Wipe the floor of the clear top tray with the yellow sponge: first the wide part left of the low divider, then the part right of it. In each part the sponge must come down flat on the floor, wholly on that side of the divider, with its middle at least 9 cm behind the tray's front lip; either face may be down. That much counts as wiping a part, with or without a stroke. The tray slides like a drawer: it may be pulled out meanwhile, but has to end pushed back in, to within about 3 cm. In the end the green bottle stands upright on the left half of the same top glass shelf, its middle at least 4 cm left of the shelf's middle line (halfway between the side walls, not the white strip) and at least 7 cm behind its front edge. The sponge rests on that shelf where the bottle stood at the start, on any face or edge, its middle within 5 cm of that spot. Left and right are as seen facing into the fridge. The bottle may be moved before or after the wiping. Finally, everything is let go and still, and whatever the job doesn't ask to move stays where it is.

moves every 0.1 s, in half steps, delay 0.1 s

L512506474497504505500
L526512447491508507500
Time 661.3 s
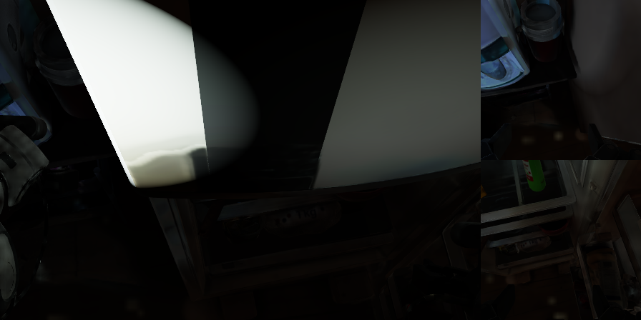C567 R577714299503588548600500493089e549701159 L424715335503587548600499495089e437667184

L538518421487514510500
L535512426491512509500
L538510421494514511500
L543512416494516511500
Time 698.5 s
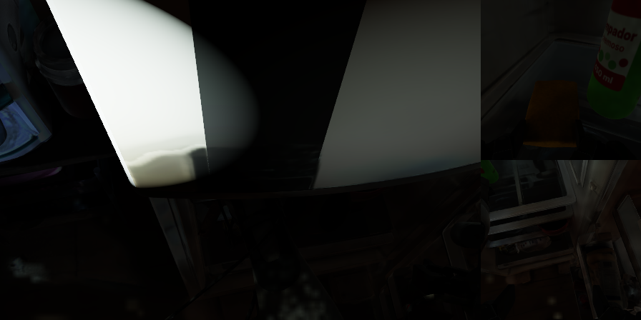C567 R577714299503588548600500493089e549701159 L499772387458554573587501550061e508689235

L523446417497520509490
L512452425497518507490
L505456414494524511490
L502462411492530515490
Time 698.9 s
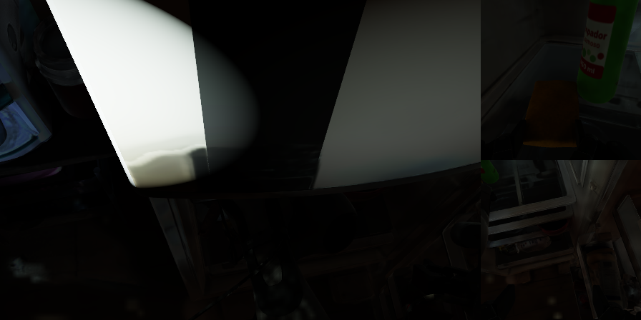C567 R577714299503588548600500493089e549701159 L505768379463553577591503542061e506688226

L492468426492524513490
L492470422492526515490
L492474424490526516490
L492474426490526516490
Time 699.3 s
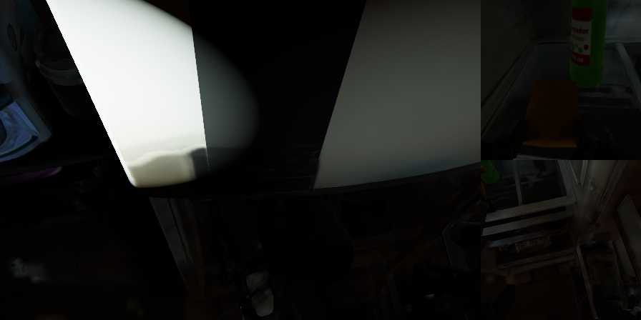C567 R577714299503588548600500493089e549701159 L507764370470552580595510529061e501684217

L489480441492518511490
L488484447491516509490
L487486454493514509490
L487486457493514509490
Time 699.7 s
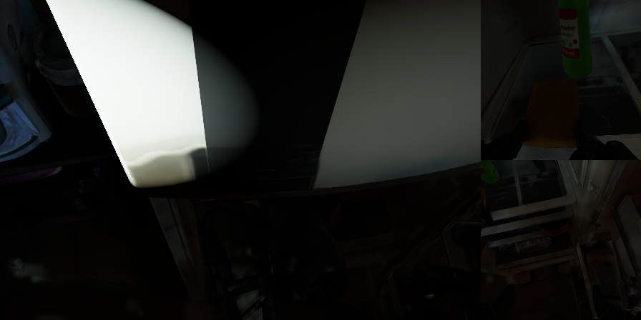C567 R577714299503588548600500493089e549701159 L509762363476552582597516519061e496681210

L488486461493512507490
L488488463493510507490
L488490465493510507490
L487490468495510507490
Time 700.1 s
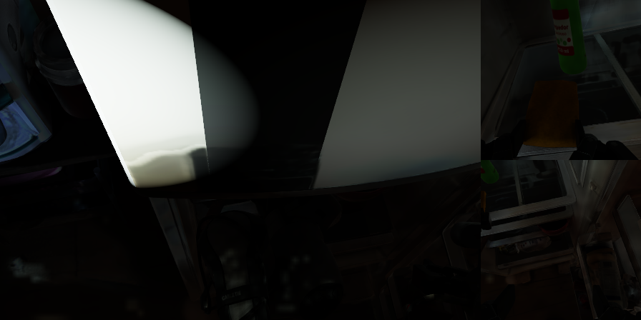C567 R577714299503588548600500493089e549701159 L509761359479553582597519512061e493679207

L487490468495510507490
L485492472495508505490
L484494476495504505490
L483496482
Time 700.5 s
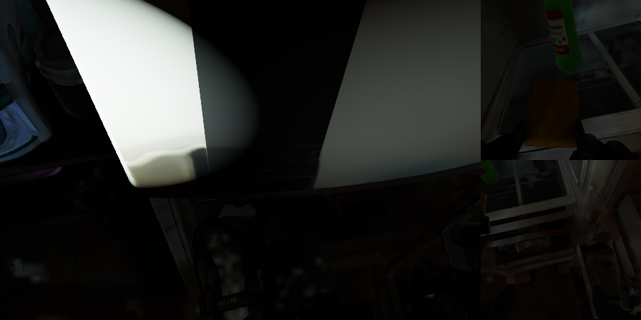C567 R577714299503588548600500493089e549701159 L510760356482553583597521508061e491678205

L484496486
L482496487
L482494489
L486496488
